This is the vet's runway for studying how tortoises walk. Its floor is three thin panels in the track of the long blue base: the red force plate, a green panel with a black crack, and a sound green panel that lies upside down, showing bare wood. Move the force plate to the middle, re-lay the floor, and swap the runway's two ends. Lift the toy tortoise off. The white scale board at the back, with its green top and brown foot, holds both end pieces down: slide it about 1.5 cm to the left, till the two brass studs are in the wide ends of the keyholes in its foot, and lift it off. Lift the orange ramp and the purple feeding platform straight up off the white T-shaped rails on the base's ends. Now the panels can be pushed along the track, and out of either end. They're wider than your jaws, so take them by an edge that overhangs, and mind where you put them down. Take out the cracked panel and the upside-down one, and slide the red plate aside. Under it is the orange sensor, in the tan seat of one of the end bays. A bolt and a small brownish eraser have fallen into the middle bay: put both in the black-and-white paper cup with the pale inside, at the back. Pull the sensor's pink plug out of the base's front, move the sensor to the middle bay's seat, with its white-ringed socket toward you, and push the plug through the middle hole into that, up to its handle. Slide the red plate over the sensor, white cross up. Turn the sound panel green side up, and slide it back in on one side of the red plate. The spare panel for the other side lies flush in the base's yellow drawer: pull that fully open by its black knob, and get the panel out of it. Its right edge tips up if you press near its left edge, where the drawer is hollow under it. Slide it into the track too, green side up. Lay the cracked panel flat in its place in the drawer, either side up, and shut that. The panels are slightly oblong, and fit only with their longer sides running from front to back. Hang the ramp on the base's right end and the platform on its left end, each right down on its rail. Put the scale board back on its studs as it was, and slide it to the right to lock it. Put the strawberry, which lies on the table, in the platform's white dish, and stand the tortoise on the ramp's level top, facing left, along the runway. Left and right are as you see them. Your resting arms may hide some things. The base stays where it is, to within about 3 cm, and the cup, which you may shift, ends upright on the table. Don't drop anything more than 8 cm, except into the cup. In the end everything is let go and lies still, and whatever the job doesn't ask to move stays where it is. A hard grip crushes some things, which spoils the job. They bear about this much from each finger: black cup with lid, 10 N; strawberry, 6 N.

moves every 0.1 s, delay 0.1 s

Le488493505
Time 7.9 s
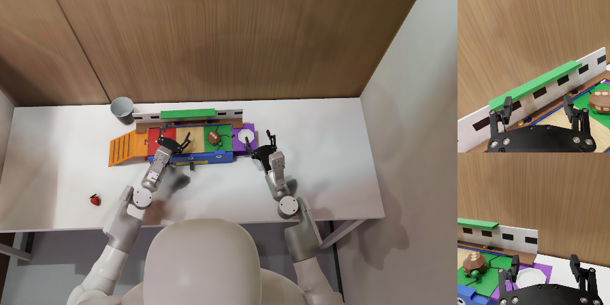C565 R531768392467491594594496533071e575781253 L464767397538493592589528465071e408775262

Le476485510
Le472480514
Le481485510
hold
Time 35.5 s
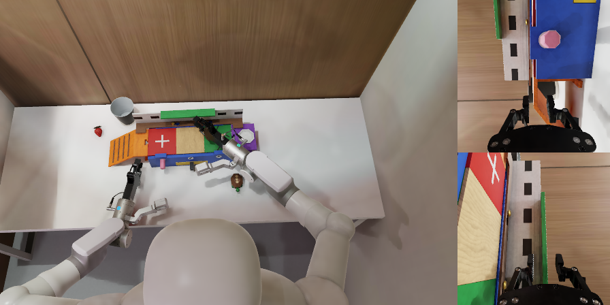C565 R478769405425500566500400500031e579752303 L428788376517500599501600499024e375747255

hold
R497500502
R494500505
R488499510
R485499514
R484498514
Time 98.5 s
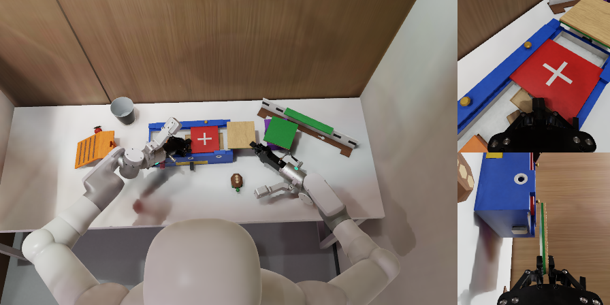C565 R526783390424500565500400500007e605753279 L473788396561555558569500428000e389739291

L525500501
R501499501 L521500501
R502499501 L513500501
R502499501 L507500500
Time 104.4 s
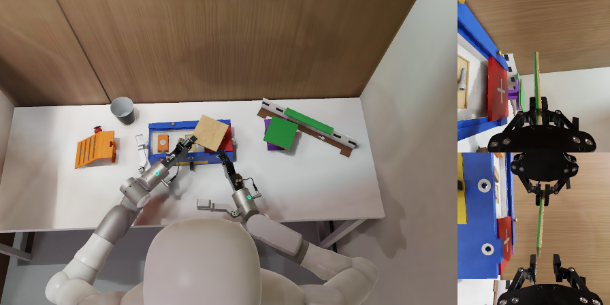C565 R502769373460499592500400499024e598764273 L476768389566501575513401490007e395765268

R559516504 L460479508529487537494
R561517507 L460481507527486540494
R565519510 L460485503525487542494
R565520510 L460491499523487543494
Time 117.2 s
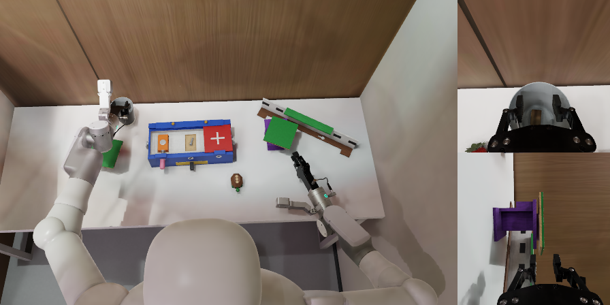C565 R564784380460500592500400500024e620742258 L406783433498556583600500503041e395736299

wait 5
L500494497
L500488493
L508482485501501500500
L516479478501503500500
L535489472501508500483
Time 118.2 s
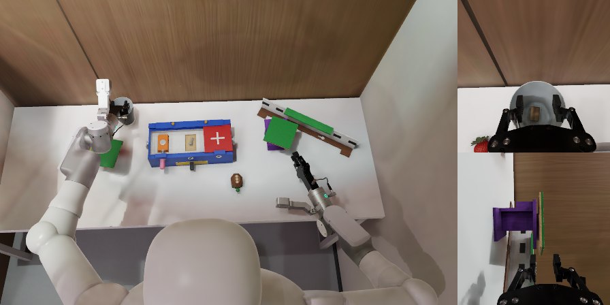C565 R564784380460500592500400500024e620742258 L408777428498556583600500502041e391736295

L547499469501511500483
L556509467501512499488
L557509467502512499500
L559511467501513499500
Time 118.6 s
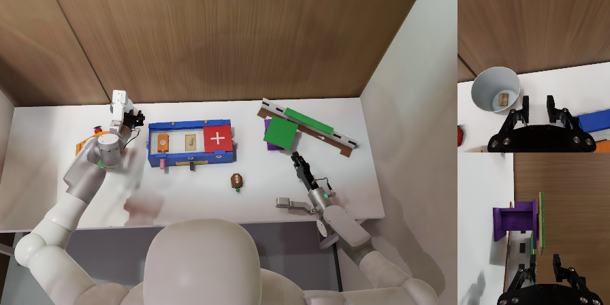C565 R564784380460500592500400500024e620742258 L426775417510554584599500488025e386737289

L558511467501513500500
L558511467501512500500
L558511466501512499500
L558511467501513499500
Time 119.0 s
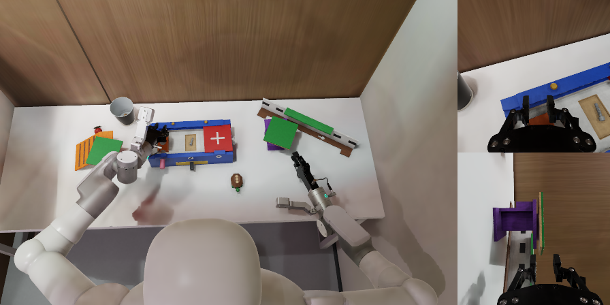C565 R564784380460500592500400500024e620742258 L449778404525552582596501471024e385741285

L556511468501512499500
L542508476500509499500
L528506483500506500500
L513503492
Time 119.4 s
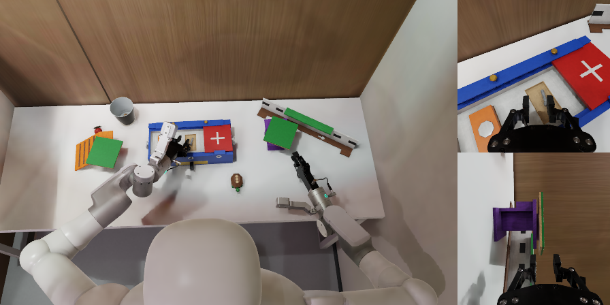C565 R564784380460500592500400500024e620742258 L468781393536550579591500458024e386744285

L506503496
L501502499
L501502499
L501502499
L501502499
hold
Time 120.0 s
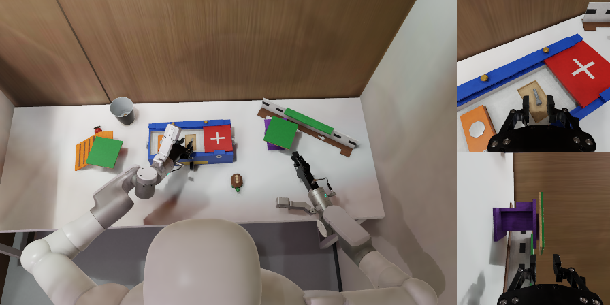C565 R564784380460500592500400500024e620742258 L470782392537550578590501456024e387744285

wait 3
L502503502
L503506504
L504514506
L505519509500500499500
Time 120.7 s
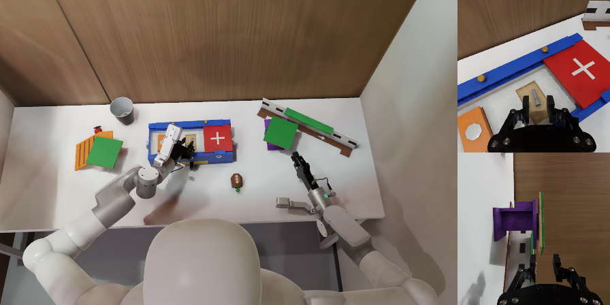C565 R564784380460500592500400500024e620742258 L471783393538550578590501456024e388745286

L505520508
L504517506
L502513504
L501510502
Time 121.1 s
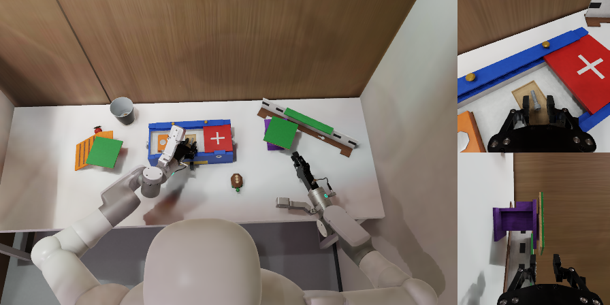C565 R564784380460500592500400500024e620742258 L473790396538549578590500456024e391747288

L500507502
L500507500
L499507499498500500476
L499507498498500501476
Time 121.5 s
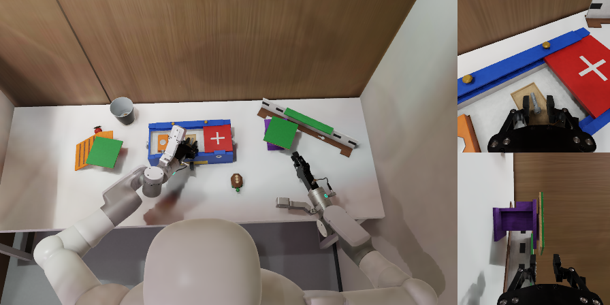C565 R564784380460500592500400500024e620742258 L473791397539548578590499456019e392748288

L497506499499500501487
L498505499499500501491
L498505499499500501491
L498505498499499501491
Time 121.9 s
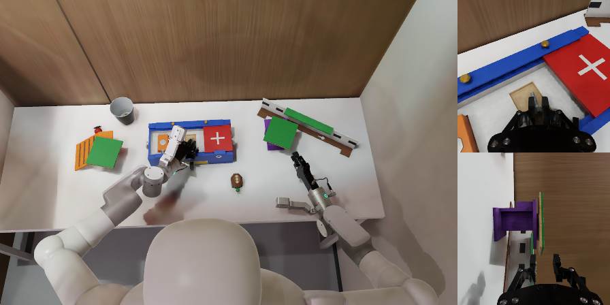C565 R564784380460500592500400500024e620742258 L474791397539549578590499456010e392748288

L497505498
L498505498
L498505498
L498505498
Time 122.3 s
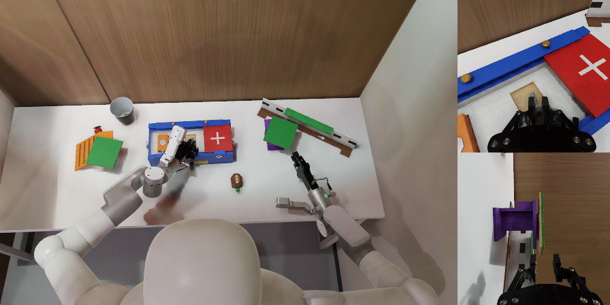C565 R564784380460500592500400500024e620742258 L473791397538549579590500456010e392748288

L498505498
L498505498
L498504498
L498504498
L498500498
L498496499
L493485502
L488475506499498500491
L471468518500494500491
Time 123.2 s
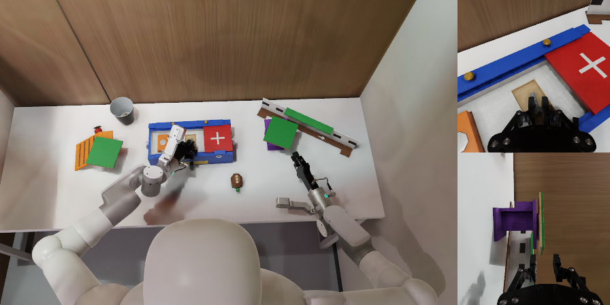C565 R564784380460500592500400500024e620742258 L472789397537551577590500457010e391747288

L458469525500491500491
L446474531500488500491
L443478533500488500491
L441484533500488501491
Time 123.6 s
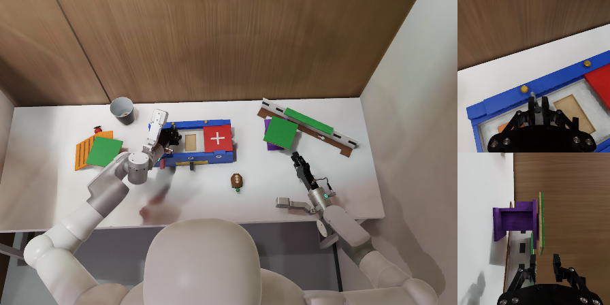C565 R564784380460500592500400500024e620742258 L455780406528552581595499468010e389742289

L440487533499488501491
L441491532499488500491
L441492533499487500491
L442498533499488500491
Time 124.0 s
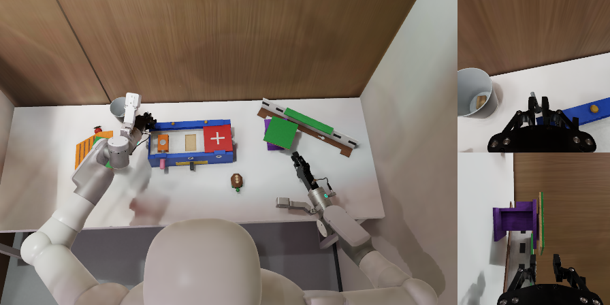C565 R564784380460500592500400500024e620742258 L431777418513555583599500485010e389739291

L443502533500488500491
L450508527500489500491
L461512522499491500491
L478511513499495500491
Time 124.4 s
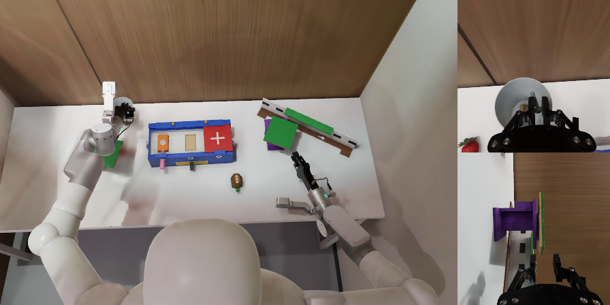C565 R564784380460500592500400500024e620742258 L410780430500556583600500500010e393737296

L491507507
L498502503
L499498502
L500496502
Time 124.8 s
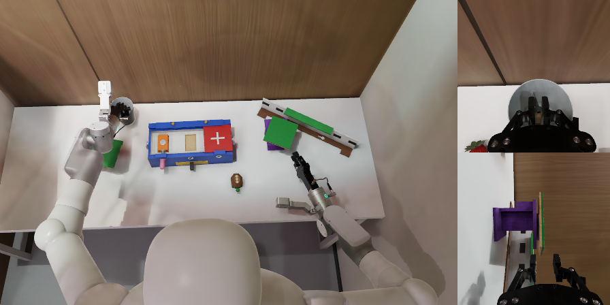C565 R564784380460500592500400500024e620742258 L406784432497557582600500503010e396737298

L500497502
L501497501
L501497501
L501497501
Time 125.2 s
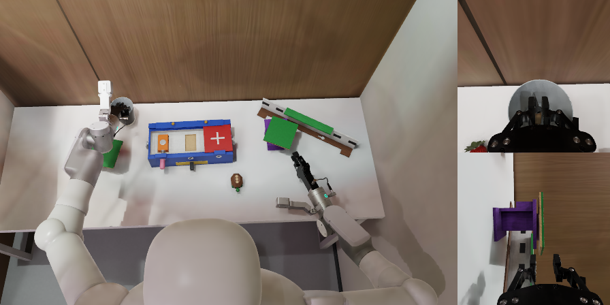C565 R564784380460500592500400500024e620742258 L406784432497557582600500503010e396737298

L500497501
L500497501
L500497501
L500497501
L499498501
L499498501
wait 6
L500500500500500500522
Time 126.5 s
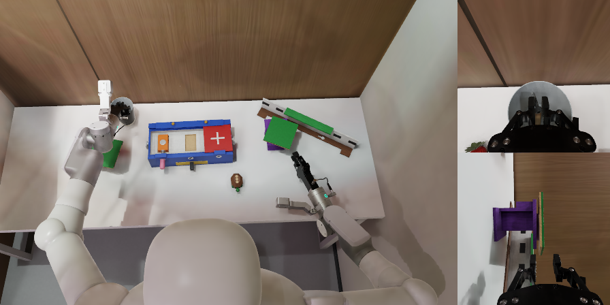C565 R564784380460500592500400500024e620742258 L406783432497556583600500503010e396737299

L500500500500500500522
L500500500500500500518
hold
hold
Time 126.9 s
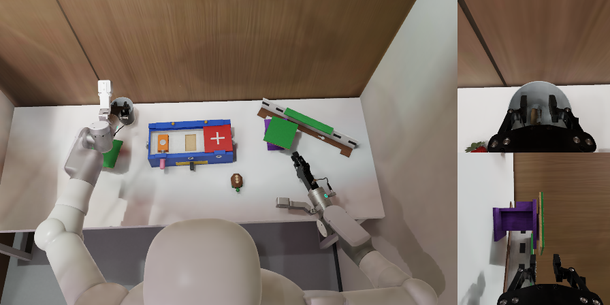C565 R564784380460500592500400500024e620742258 L406783432497556583600500503030e396737299

hold
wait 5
Le495487502
Le491472505
L496499500
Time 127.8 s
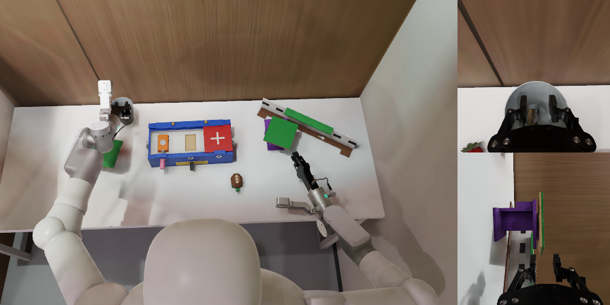C565 R564784380460500592500400500024e620742258 L407783432499556583600498503031e395735299

L496499500
hold
hold
hold
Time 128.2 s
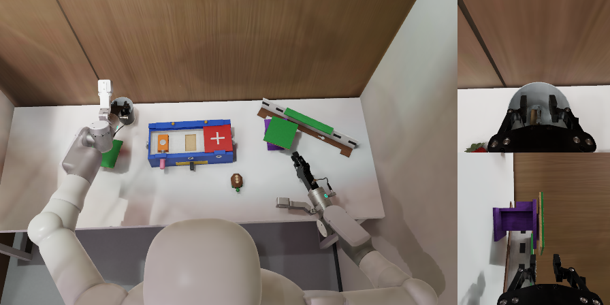C565 R564784380460500592500400500024e620742258 L406783432498556583600500503031e394730300

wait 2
L500496496
L500490494
L502482485501500498500
L505477477502500497500
L511486464503499493500
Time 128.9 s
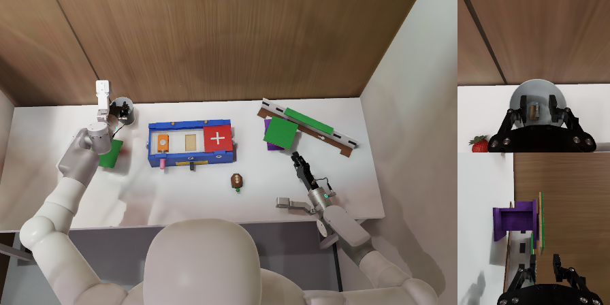C565 R564784380460500592500400500024e620742258 L406778428498555583600499504031e389729295

L518497455504498489500
L522507447504499486500
L523511445504499485500
L524514445503499483500
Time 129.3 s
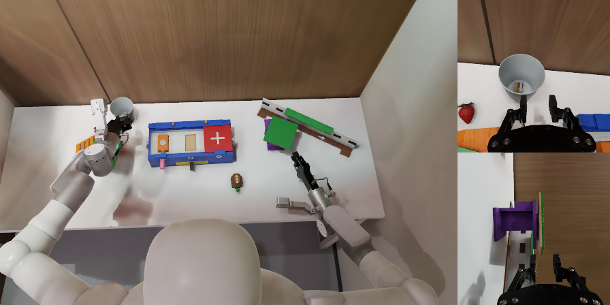C565 R564784380460500592500400500024e620742258 L413776411504550587598482506031e378731281

L527514446503499482500
L529515447503499480500
L532516448503500478500
L533518450502501476500
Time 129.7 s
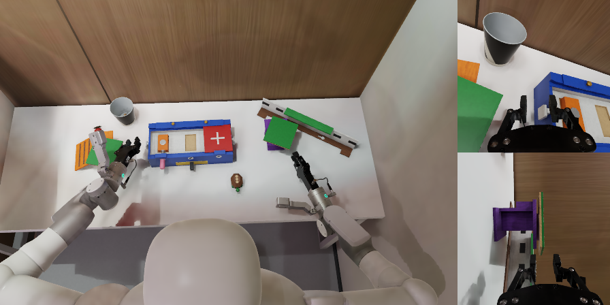C565 R564784380460500592500400500024e620742258 L424780390515541590589454506031e371731266

L534519451501501474500
L535521456499502472500
L537521462499503471500
L527517474498502479500
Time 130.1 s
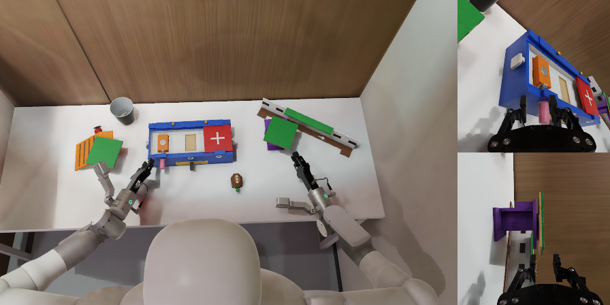C565 R564784380460500592500400500024e620742258 L438786372531529590564423503031e370733258

L519514483498502486500
L509504493499501493500
L502503497
L501499500
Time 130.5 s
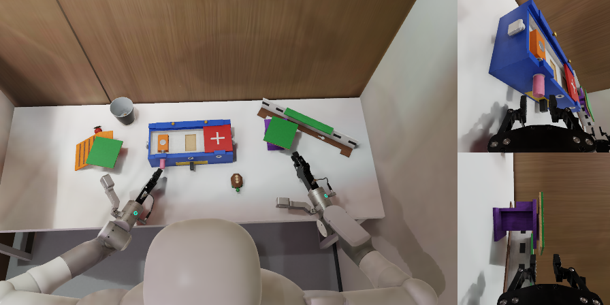C565 R564784380460500592500400500024e620742258 L445790367538525589550413503031e371736257

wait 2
L502500503
L504501506
L507502512
L509502516
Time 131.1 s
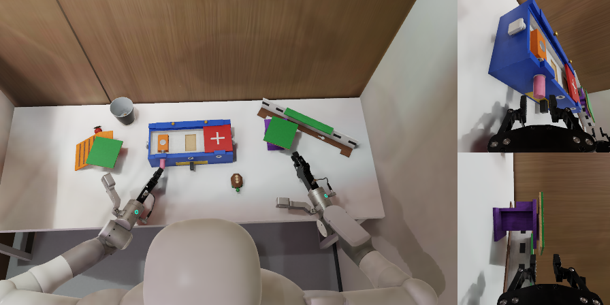C565 R564784380460500592500400500024e620742258 L446791368538526589550413504031e371737258

L509501516502500500500
L508502515
L505502510
L503501506
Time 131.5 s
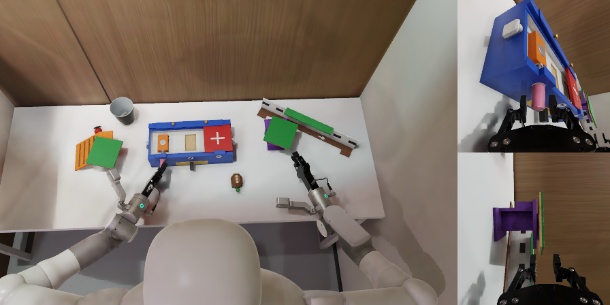C565 R564784380460500592500400500024e620742258 L449792374537524589550413503031e374741262

L502500503500500500469
L501499502500500500469
L501499501500500500481
L501499500500500500483
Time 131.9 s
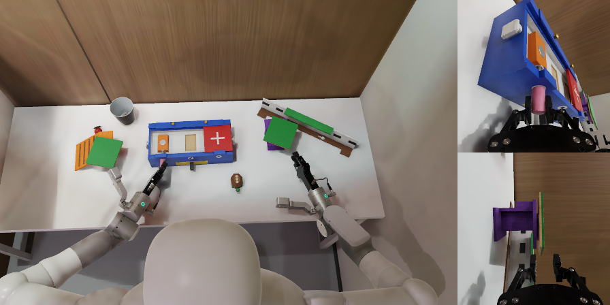C565 R564784380460500592500400500024e620742258 L449792375537525589550413503018e374742263

L500499500500500500483
L500499500500500500483
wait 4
L500499499
L501500498
L501500494
L501500490
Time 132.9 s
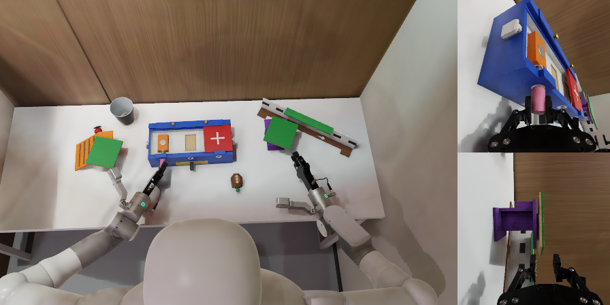C565 R564784380460500592500400500024e620742258 L449792374537525590550413504018e374742262

L501500486
L502501485
L502501482
L502501480
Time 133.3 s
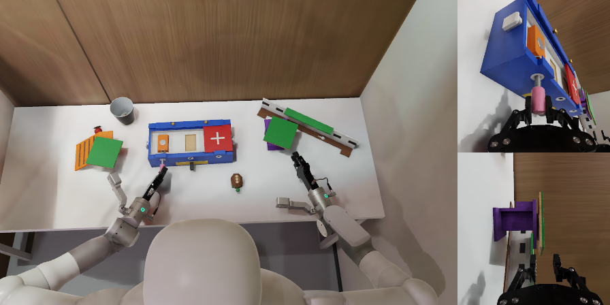C565 R564784380460500592500400500024e620742258 L449792369537525590549413504018e373740260

L502501480
L502501480
L502501485
L501502490
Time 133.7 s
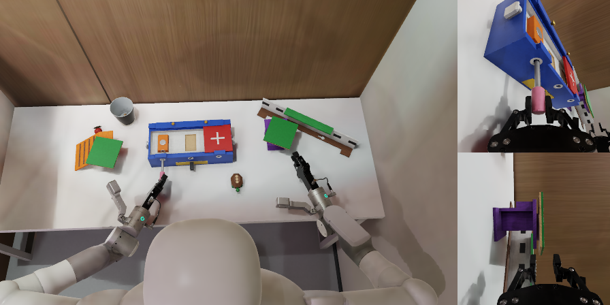C565 R564784380460500592500400500024e620742258 L450792362537525590549413504018e372738257

L508501495
L516501498
L534501499
L546500500
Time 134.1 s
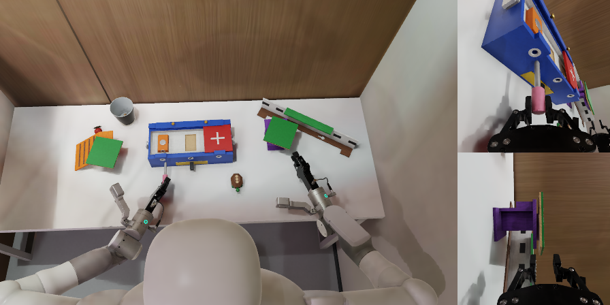C565 R564784380460500592500400500024e620742258 L454792361536525590550414504018e373741258

L552499500
L550498500501500499490
L534499501
L520500501
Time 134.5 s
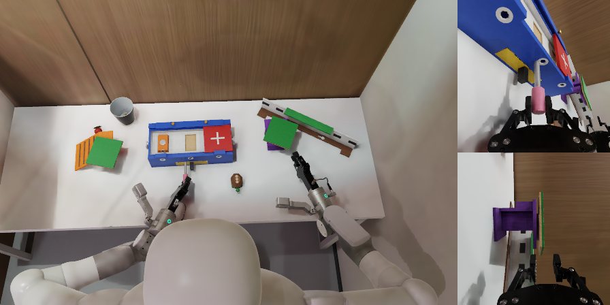C565 R564784380460500592500400500024e620742258 L472792361536525590550413504018e380750266

L506501502
L503500501
hold
hold
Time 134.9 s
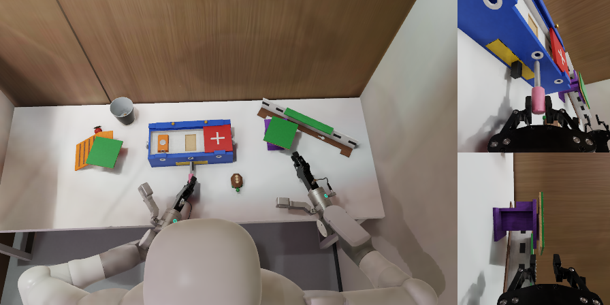C565 R564784380460500592500400500024e620742258 L475792361536524590550413503018e383753268

hold
L501500501
L500500502
L500500504
L500500507
L500499505
L500499505
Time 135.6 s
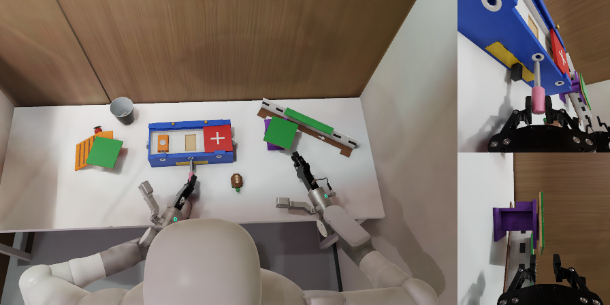C565 R564784380460500592500400500024e620742258 L475793363536524590550413503018e383753269

L500500506
L500499508
L500499509
L500500500
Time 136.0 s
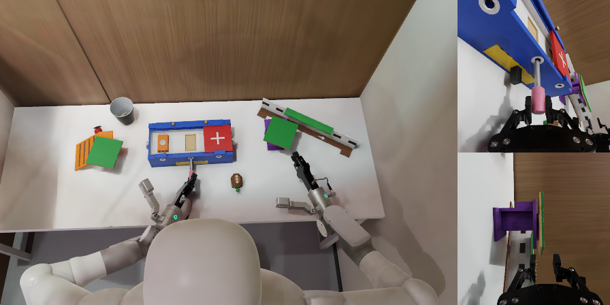C565 R564784380460500592500400500024e620742258 L475792365537524590550413503018e384753269

L500500500
hold
hold
hold
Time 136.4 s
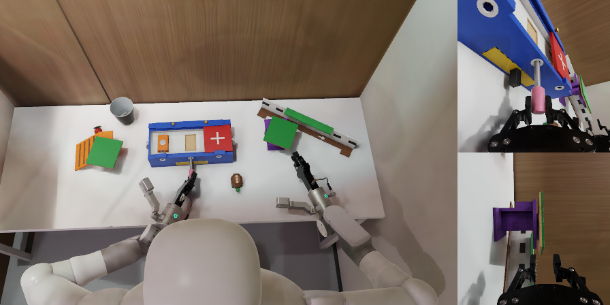C565 R564784380460500592500400500024e620742258 L475792365536524590550413503018e384753270

hold
L500500499
L500500498
L500500494
L499500490
L499501488
L499502489
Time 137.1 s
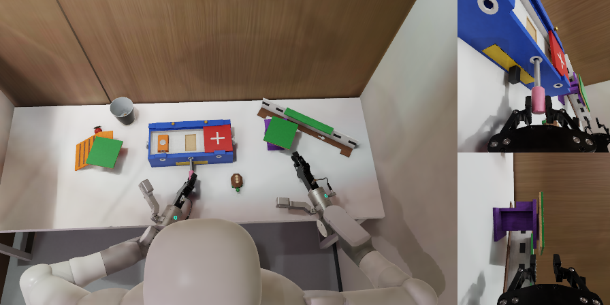C565 R564784380460500592500400500024e620742258 L475792363536524590549413503018e383753269

L500502492
L500501494
L500500496
L499501498
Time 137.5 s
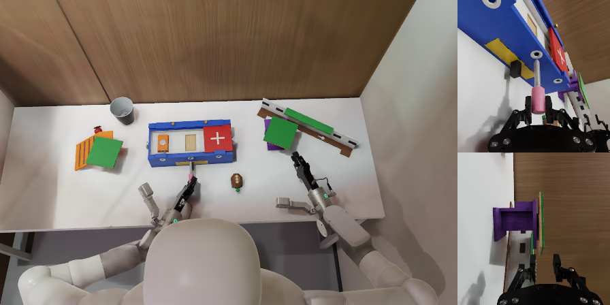C565 R564784380460500592500400500024e620742258 L475792361536524590549413503018e383753268

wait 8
L500500501
L500500502
L500500505501501500490
L501499507
